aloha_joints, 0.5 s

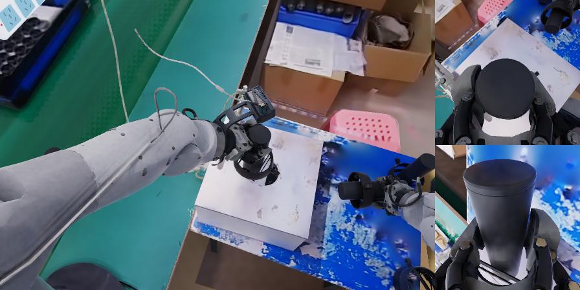R joints 16 -26 -21 -101 112 45 -25, 544 -278 133, 57 17 -80, -75 -28 -60, 53. L joints 108 77 -103 -114 -52 -23 8, 478 61 326, 55 -62 -56, -75 -67 0, 52. Camera 116 56 911, 48 15 -87, 30 -95 0
[1.878, 1.340, -1.790, -1.993, -0.914, -0.406, 0.135, 0.41, 0.273, -0.461, -0.365, -1.756, 1.962, 0.788, -0.433, 0.42]

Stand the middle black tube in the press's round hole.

[1.737, 1.269, -1.684, -2.104, -0.931, -0.370, 0.107, 0.09, 0.406, -0.490, -0.404, -1.932, 1.878, 0.764, -0.521, 0.09]
